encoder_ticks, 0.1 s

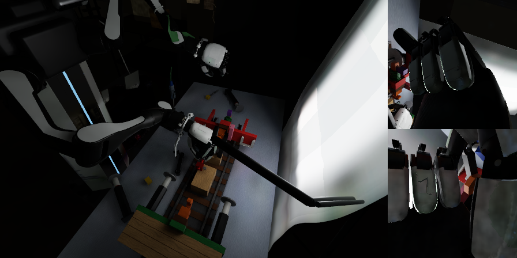R joints -22 -109 73 -93 -80 21, 457 63 77, 21 22 -95, -97 -8 -24, 20, tips 39 92 67, 40 46 71, 23 74 8, 39 72 -5, 53 72 -17. L joints 45 -7 31 114 33 -50, 344 431 229, 19 1 -98, 98 11 19, 32, tips 27 -102 74, 31 -43 75, 20 -74 9, 32 -73 -5, 47 -73 -20. Camera 619 -317 679, -32 60 -73, 88 47 0
1800,811,2877,991,1141,2290,20,39,92,67,40,46,71,23,74,8,39,72,-5,53,72,-17,2556,1972,2398,3348,2421,1480,32,27,-102,74,31,-43,75,20,-74,9,32,-73,-5,47,-73,-20

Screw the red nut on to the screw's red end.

1802,808,2887,997,1144,2292,0,39,93,67,40,46,71,23,74,8,39,72,-5,53,72,-17,2556,1972,2398,3348,2421,1480,38,27,-101,74,31,-44,74,20,-74,9,32,-73,-5,47,-73,-20
